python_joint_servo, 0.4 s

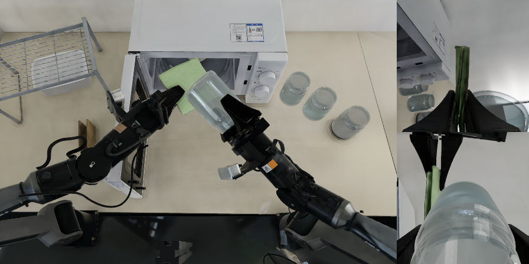R joints 48 49 -19 7 -44 -94, 206 -85 369, 69 67 28, -17 -23 96, 74. L joints -63 65 -46 -73 -22 -7, 249 8 358, 75 -64 -14, -6 -27 96, 7. Camera -47 -48 866, 38 2 -93, 1 -100 -2
right.servo_j([0.833, 0.857, -0.332, 0.114, -0.761, -1.638])
right.gripper.move(0.074)
left.servo_j([-1.100, 1.139, -0.802, -1.279, -0.382, -0.122])
left.gripper.move(0.007)

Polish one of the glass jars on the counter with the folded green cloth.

right.servo_j([0.811, 0.863, -0.329, 0.098, -0.750, -0.804])
right.gripper.move(0.033)
left.gripper.move(0.000)
